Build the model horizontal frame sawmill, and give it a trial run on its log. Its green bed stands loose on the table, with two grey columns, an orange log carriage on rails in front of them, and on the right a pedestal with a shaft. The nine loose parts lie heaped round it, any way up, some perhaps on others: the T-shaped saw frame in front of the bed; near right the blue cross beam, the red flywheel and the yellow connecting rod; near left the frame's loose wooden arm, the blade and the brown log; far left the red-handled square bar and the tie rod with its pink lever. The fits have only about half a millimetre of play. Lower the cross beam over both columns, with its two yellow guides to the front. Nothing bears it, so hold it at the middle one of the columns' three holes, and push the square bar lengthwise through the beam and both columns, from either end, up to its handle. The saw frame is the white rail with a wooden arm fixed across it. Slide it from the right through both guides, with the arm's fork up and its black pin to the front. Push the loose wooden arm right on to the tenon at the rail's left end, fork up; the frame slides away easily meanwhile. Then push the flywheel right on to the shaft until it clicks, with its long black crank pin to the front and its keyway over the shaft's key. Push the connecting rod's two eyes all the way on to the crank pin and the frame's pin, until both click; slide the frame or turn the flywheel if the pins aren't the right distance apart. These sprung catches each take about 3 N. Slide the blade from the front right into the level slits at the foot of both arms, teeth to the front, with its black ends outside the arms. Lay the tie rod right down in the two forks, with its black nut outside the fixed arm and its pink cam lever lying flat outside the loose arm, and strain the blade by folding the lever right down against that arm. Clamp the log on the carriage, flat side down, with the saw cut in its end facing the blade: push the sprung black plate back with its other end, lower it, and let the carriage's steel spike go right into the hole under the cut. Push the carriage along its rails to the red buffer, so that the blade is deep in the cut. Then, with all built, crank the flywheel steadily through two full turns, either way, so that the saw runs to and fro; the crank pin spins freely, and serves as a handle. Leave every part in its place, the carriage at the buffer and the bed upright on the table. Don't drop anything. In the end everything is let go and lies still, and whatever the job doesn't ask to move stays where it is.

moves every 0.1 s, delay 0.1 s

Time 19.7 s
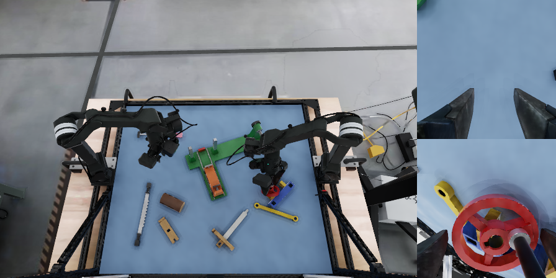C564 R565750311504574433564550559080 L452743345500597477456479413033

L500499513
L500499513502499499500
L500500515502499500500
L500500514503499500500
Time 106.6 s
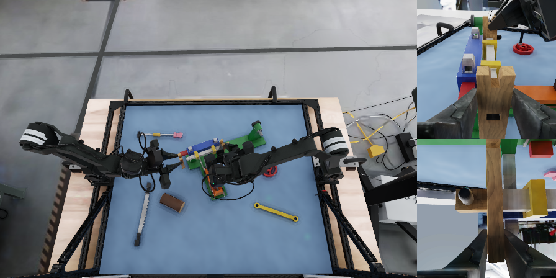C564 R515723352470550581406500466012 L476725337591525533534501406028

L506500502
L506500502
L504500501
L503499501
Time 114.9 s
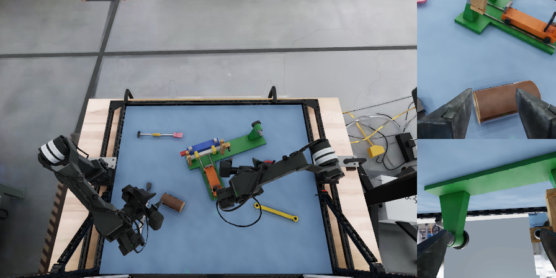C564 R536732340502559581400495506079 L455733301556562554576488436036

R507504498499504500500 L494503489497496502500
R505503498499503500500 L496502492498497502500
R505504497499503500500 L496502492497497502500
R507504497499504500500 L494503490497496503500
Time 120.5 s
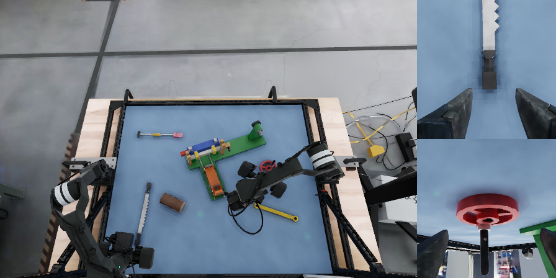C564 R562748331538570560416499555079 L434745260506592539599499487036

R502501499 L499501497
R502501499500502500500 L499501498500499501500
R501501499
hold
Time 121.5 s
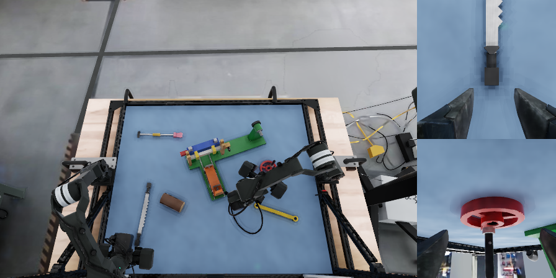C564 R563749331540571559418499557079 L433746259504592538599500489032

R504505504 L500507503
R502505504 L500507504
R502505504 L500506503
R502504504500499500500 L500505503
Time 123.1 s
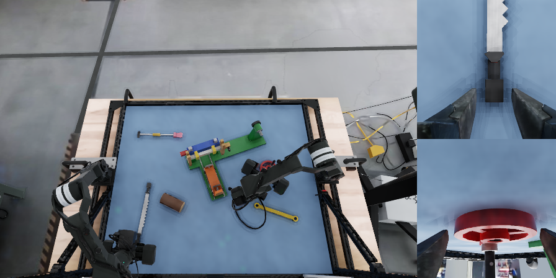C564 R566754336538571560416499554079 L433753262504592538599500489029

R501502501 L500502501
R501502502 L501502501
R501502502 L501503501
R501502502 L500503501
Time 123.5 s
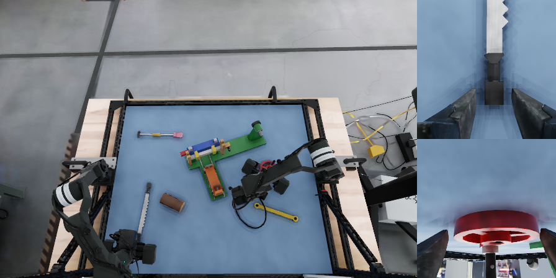C564 R567755337538571560416499554079 L434754263504592538599500489029

R501502501 L500503502
R501502501 L500502502
hold
hold
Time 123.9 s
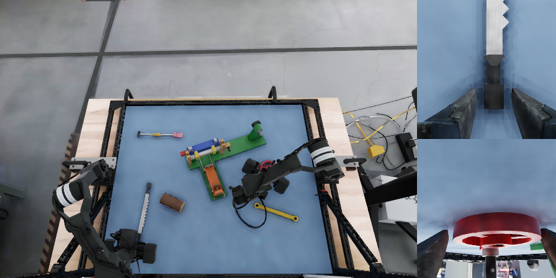C564 R567756337538571560416499554079 L434755263504592538599500489029

hold
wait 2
R500500500500500500460 L499500500500500499471
R500500500500500500460 L500500500500500500471
R500500500500500500460 L500500501500500500483
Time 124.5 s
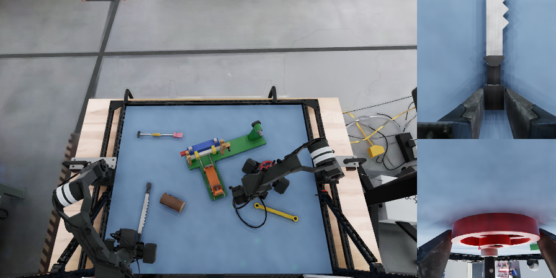C564 R567756337538571560416499554072 L434755263505592538599500488016

R500500500500500500460 L500500499500500500485
R500500500500500500460 L500500500500500500485
L500500500500500500485
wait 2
R499498501
R500497500 L500499499
R500492500 L500497500
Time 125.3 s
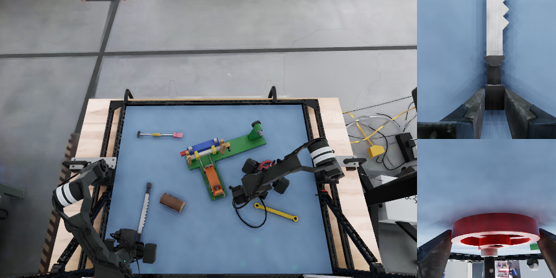C564 R567755337538571560416499554072 L434755263505592538599500488016

R499488500 L500496500
R500487500 L500496500
R500488500 L500496500
R500493500 L500497500
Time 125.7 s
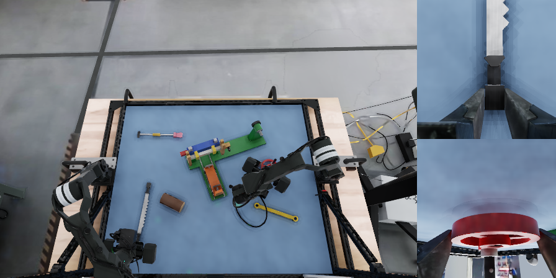C564 R567751337538570560416499554072 L434754263504592538599500488016

R499495500 L500493500
R499493500 L500487500
R499492500 L500484500
R500493500 L500487500
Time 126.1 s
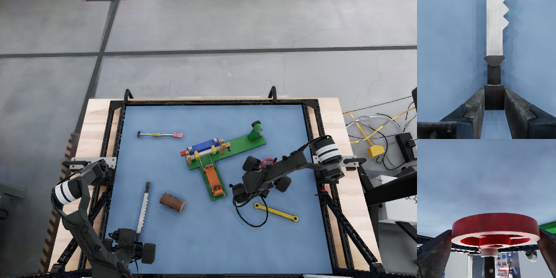C564 R567748337538570560416499554072 L434749263504592538599500488016

R500492500 L500488500
R500491500 L500486500
R500491500 L500486500
R500495500 L500492500
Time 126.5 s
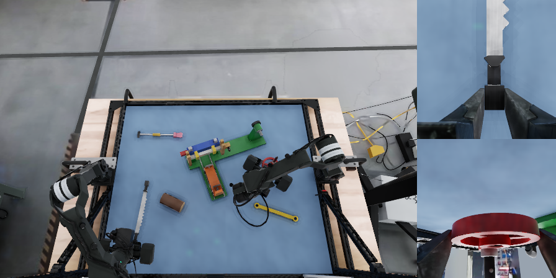C564 R567745337538571560416499554072 L434744263504592538599500488016

L500498500
hold
hold
R499499501500501502490 L504498503501502499490
R499499501501503504490 L508497506501505499490
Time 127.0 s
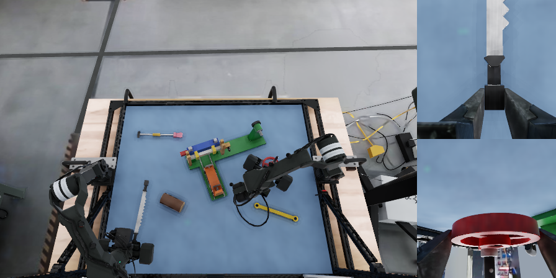C564 R567745337538571560416499554072 L434744263505592539599500488016

R499499502501504505490 L510496507502506499490
R500499502501504505490 L510497507502506499490
R500499503501505505490 L511496508502506498490
R500498503502506506490 L512496509502506498490
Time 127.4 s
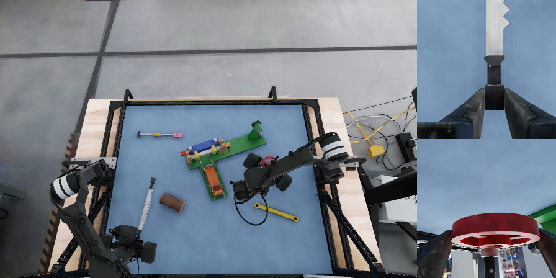C564 R566744338536572559419493558072 L437742266509591540598499480016

R500499502502505505490 L511496507502506498490
R500499502501504505490 L511496506502506498490
R499499503501504505490 L512496508503507498490
R499499503501504505490 L510496507503506499490
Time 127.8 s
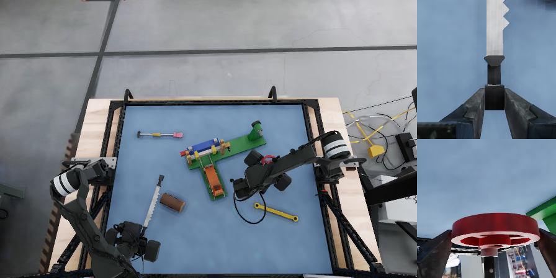C564 R566744339534574558424486563072 L442741269515590542596497471016

R500499502501505504490 L511496507502506499490
R500499502501505505490 L511496507502507498490
R500498502501504505490 L511496508502506498490
R500499502501504504490 L511496507502506498490
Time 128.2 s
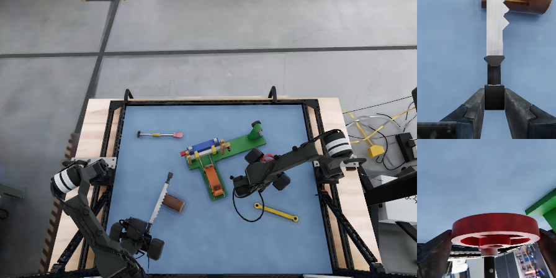C564 R566743340533576557429480568072 L446739272521588543592497462016

R500499502502504504490 L512496508503507498490
R499499502501504505490 L510496507503506498490
R499498503502506507490 L510496507502506499490
R499498505502509510490 L511496508502506499490
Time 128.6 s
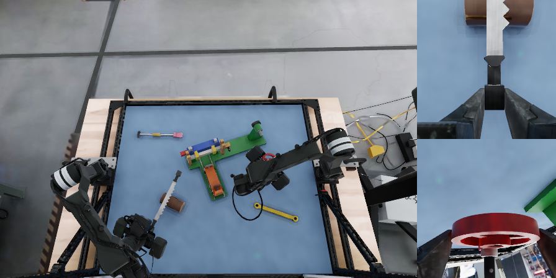C564 R566743341531576556434475571072 L450738275525586544589496455016

R500498504502508508490 L509497507502506499490
R499498504502508509490 L509497507502506498490
R499497504503509511490 L511496507502506498490
R500498504503509510490 L510496506502505498490
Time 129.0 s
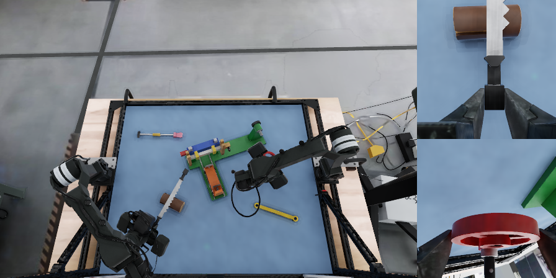C564 R565742342528579555447465577072 L454737278530585543585496448016

R499498504502508509490 L510497506502505499490
R499498505502509510490 L511496507502506498490
R499498505502509510490 L510496507502506499490
R499497504502509510490 L510496507503507498490
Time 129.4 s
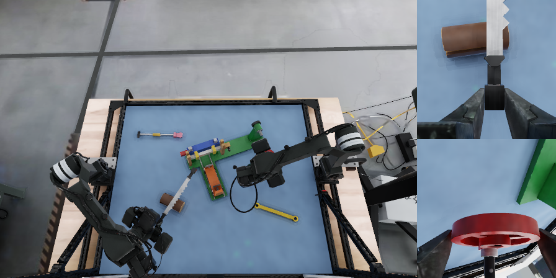C564 R565741344523581554462456581072 L458735280535583543581496441016

R499497504502508510490 L511496507503507498490
R499498504503507508490 L511496508503506499490
R499498504503508508490 L511496507502506499490
R499498504502509509490 L511496508502507498490
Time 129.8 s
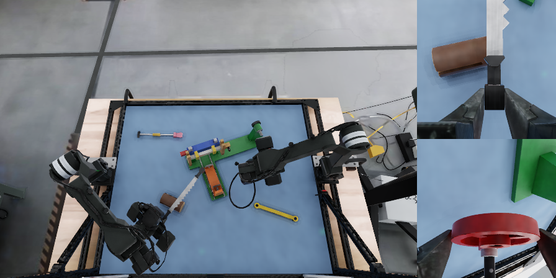C564 R564740346519581555479449583072 L462734283541581542574497433016

R500498504502508509490 L510496507502506498490
R499498505502508510490 L511496507503506498490
R499497505502509511490 L511496508503506499490
R499498504502509510490 L511496507502506498490
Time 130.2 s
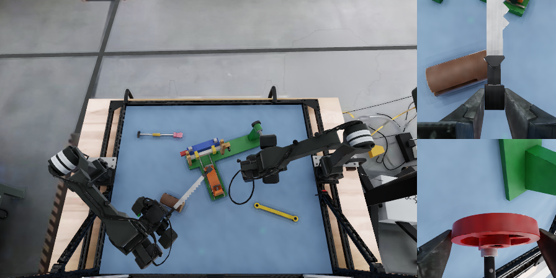C564 R564739347515582555494445583072 L466732286546579541569498427016

R499497505503510511490 L509496508501506499490
R499497506503512513490 L509496508500507500490
R498497507503513514490 L509495510501508500490
R498496507504513514490 L509495510501508500490
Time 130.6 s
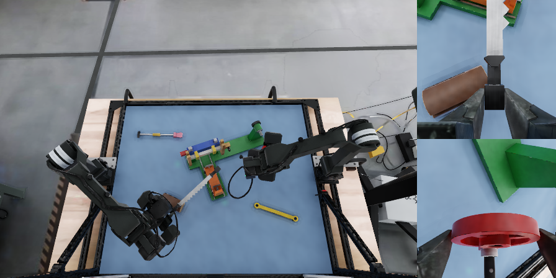C564 R563738349510582556516443580072 L470731289550578537562498421016

R499497506503510512490 L505494510498508502490
R499498504502508510490 L502493512495508505490
R499498504502507508490 L500493512494509506490
R500498503501505505490 L500496508496506504490
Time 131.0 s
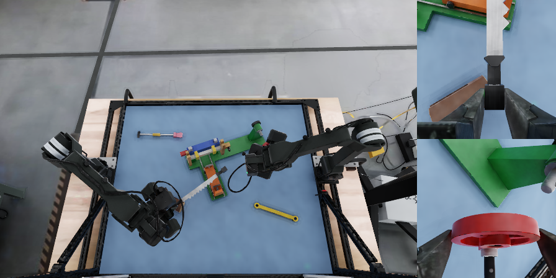C564 R563737352504581559537444574072 L471728294550583526551496414016

R500498503502506506490 L499496508496505504490
R499498503502507508490 L497494510494506506490
R499498504502509510490 L497493512493508507490
R499498503501506507490 L498496508495506505490
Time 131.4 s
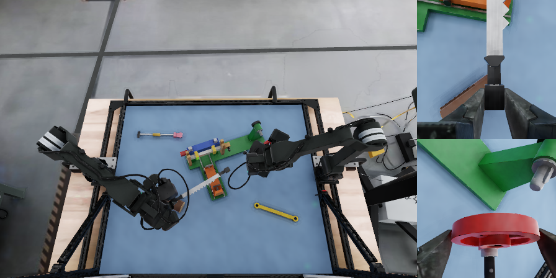C564 R562736353502580560548446569072 L471726297546587517545493411016

R500499503502506506490 L498496508495506505490
R500499504502507508490 L497494510494507506490
R499498505502508509490 L497492513493508507490
R500498503502505506490 L498495508495506504490
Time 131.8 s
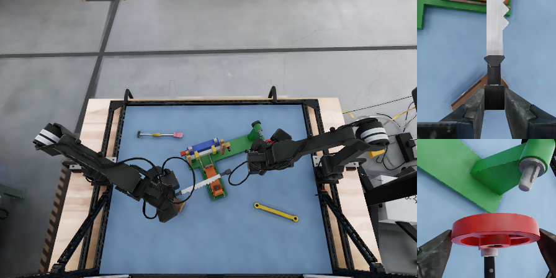C564 R562735354499578562561451562072 L469724302538592503536488408016

R500498503502506507490 L499495508496506504490
R500498504502507508490 L498495510495507506490
R499498504502508509490 L497493512493507507490
R499498504502508509490 L497493511493508506490
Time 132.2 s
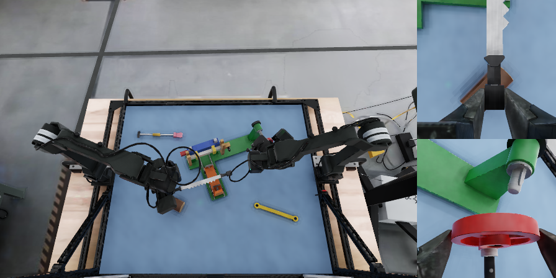C564 R562734355497576564570455556072 L469722305532594495531484406016

R499498504502508509490 L497494512493508507490
R499498505502508508490 L497493511493508507490
R499498503501505506490 L498496507495505505490
R500498503502506507490 L499498508497505504490
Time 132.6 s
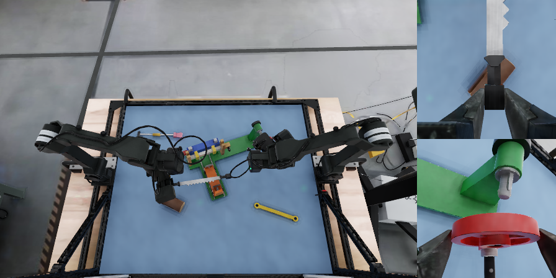C564 R561734357495574567580463547072 L468719310523596482523477405016

R500498504502508509490 L500500512497506504490
R499498504502509510490 L500500513497505503490
R499497504502508509490 L503504510500502500490
R499497504502508509490 L505509508503499498490
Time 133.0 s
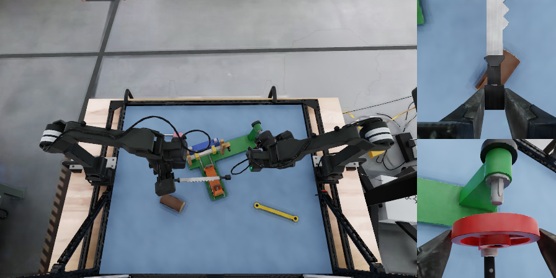C564 R561733358494571570589472536072 L468719314518596477518474405016

R500499503501505505490 L504508505503499499490
L504508505504498499490
L504510506504498497490
L503508505503498498490
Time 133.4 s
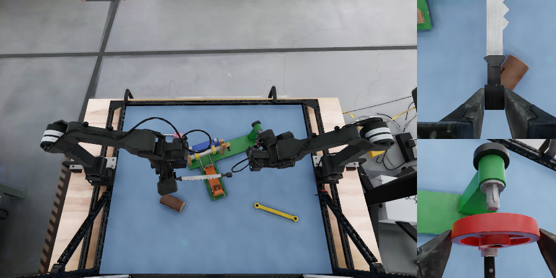C564 R561732359493570571592477532072 L469723316520596482519478404016

L503507505503498498490
L505508505504498497490
L505512506505497496490
L505511506506497496490
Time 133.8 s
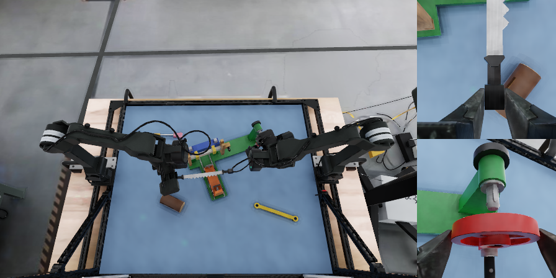C564 R561732359493570571592477532072 L471727319524596489521483404016

L505511506505497497490
L505511506505497497490
L505511506505497497490
L505511506505497497490
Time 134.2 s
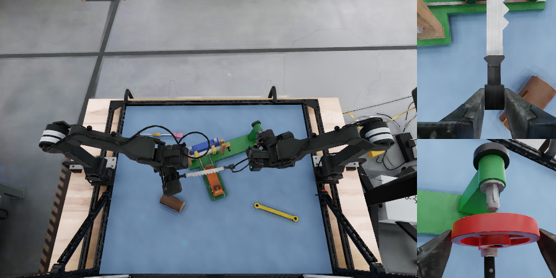C564 R561732359493570571592477532072 L472731321529596497524489404016

L503507505503498498490
L503506503503499498490
L503507503503498497490
L503508504503498498490
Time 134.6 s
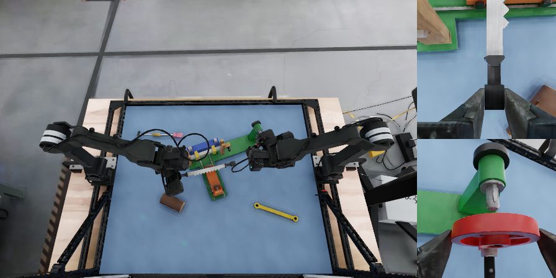C564 R561732359494570571592477532072 L474735322532595502526493404016

L502507504503498498490
L502506504503498498490
L503505503503499498490
L503505503502499499490
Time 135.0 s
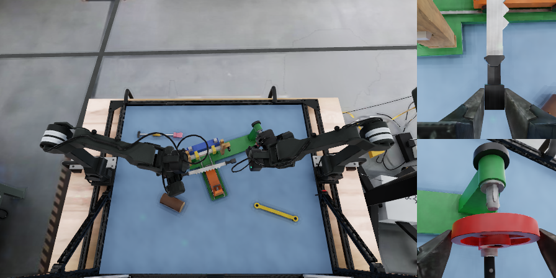C564 R561732359494570571592477532072 L474737324534594506528496404016

L501504502
L501503501501499499490
L501503502502499499490
L502504502502499499490
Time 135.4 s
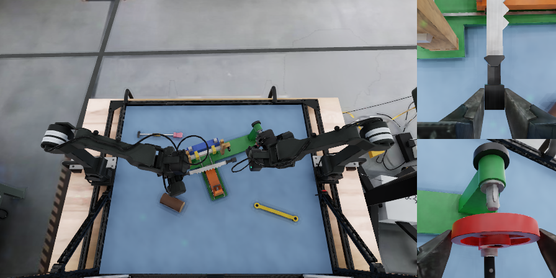C564 R561732359494570571592477532072 L475738324535593508529498404016

L502504502502499499490
L501504502
L501503502501499499490
L501502501
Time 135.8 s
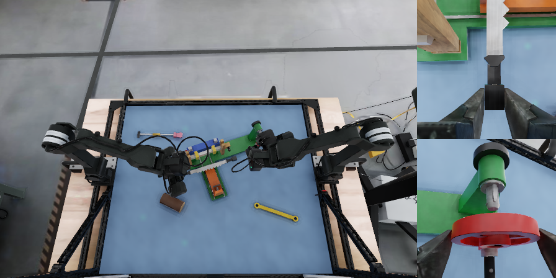C564 R561732359494570571592477532072 L476740325536593511530499405016

L500502501501499499490
L500502501
L501502502
L501502501501499500490
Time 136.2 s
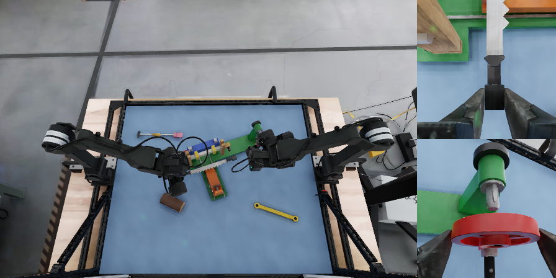C564 R561732359494570571592477532072 L476740326537592512531500405016

L501503501502499499490
L502502501
L501502502
L501503502501499500490
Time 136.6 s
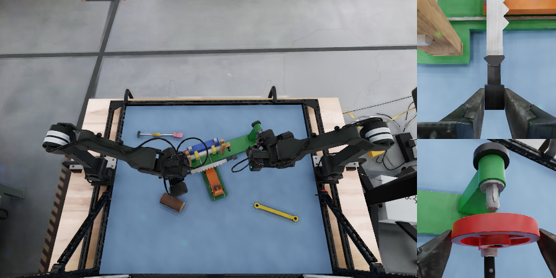C564 R561732359494570571592477532072 L476741326538591514532501405016

L501503502
L501502501
hold
hold
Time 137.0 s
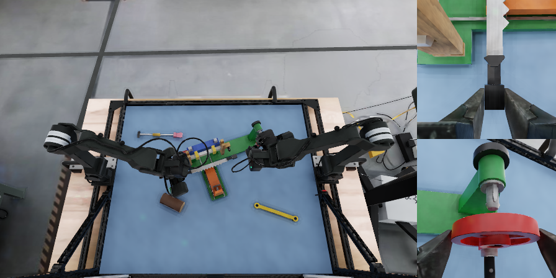C564 R561732359494570571592477532072 L477742326538591515532502405016

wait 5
R499500503 L499500501
R498500505 L499500501
R498500507501500500490 L499500502
R497499507 L499500503
R498500505
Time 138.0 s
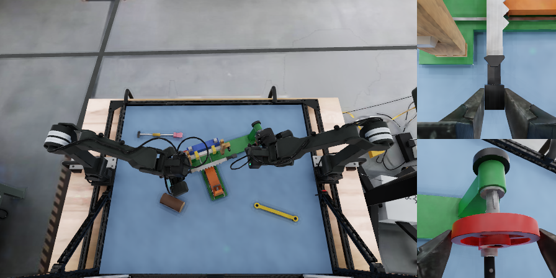C564 R560732361493570571592477532072 L476742327538591515533502405016

R499500505 L499499503
R498500504 L498499505
R499500504 L499499506500499501490
R498500503 L498500505
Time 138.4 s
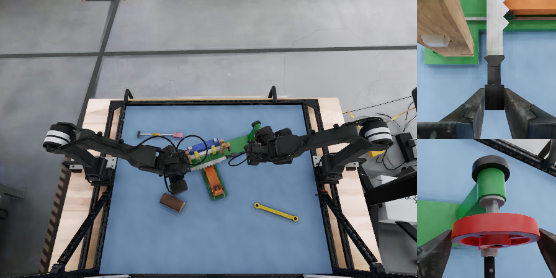C564 R559732363494570571592476532072 L476742329537592515533502406016

R498500504 L499499505
R499500503 L498500505
R499500503 L499499504
R499500504 L499499503
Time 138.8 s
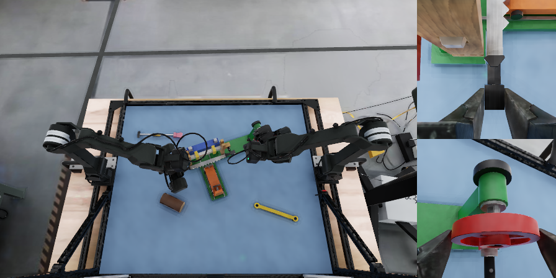C564 R559732364493570571592476532072 L475742331536592515533503406016

R499500504 L499499502
R499500503 L498500503
R499499503 L499500503
R499500503 L499500503
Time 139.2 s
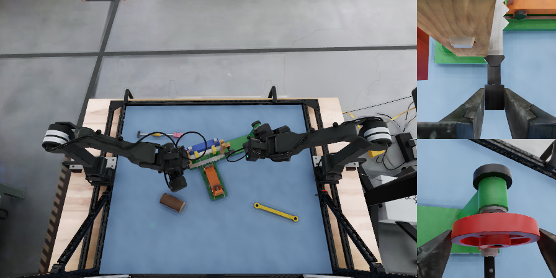C564 R558732366493570571592477532072 L475742332536592515533502406016

R499500503 L499499502
R499499502501500500490
R499500502 L499500501
R499500502 L499500502
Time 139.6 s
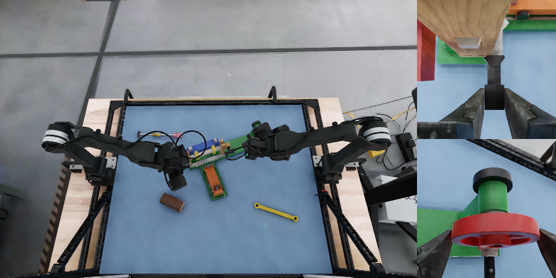C564 R558732367494570571592476532072 L475742332537592515533502406016

R499500503 L499500503
R499500502 L499500503
R499500502 L499500502
R499500503 L499500502
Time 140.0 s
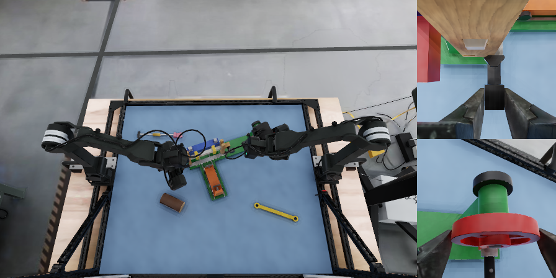C564 R558732367493570571592476532072 L474742333537592515533502406016

R499500502 L499500503
R499499502 L499500503
hold
hold
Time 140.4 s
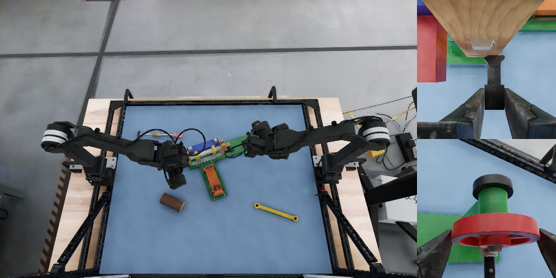C564 R557732368494570571592476532072 L474742334537592515533502406016

hold
hold
R500500500500500500514
R500500500500500500509
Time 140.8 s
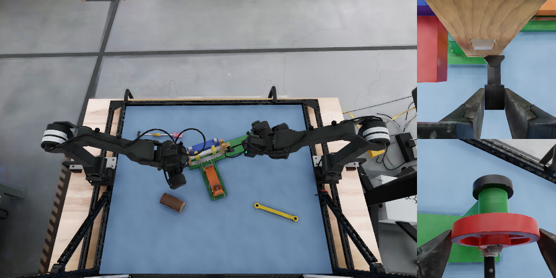C564 R557732368494570571592476532072 L474742334537592515533502406016

R500500500500500500508
hold
hold
hold
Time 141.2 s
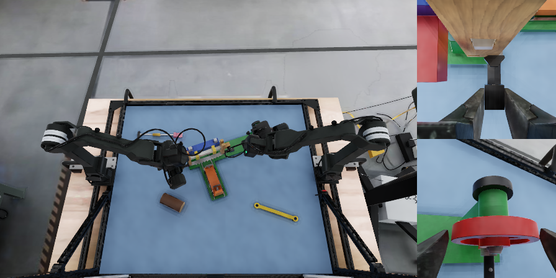C564 R557732368494570571592476532079 L474742334537592515533502406016

hold
R500500499
R500499499
R501494494
R501488488
R504488477498498500500
R507490468496495498500
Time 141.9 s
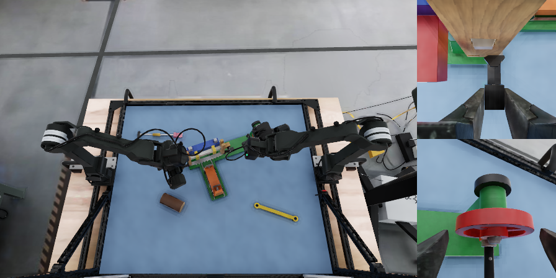C564 R558729365493570571591476532079 L474742334537592515533502406016

R504495479497496498500
R506502479495495497500
R509507472492492496500
R508507472493492496500
